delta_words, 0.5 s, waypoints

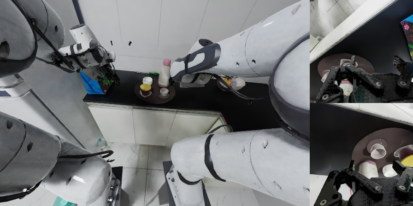R 188 428 620, -9 90 42, -98 0 -20, 88. L -243 440 620, 19 95 24, -79 0 61, 88. Camera 611, 5 71 71, 100 -7 0

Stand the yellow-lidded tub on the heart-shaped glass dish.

R right 2 down 1 near 1 tipaway 0
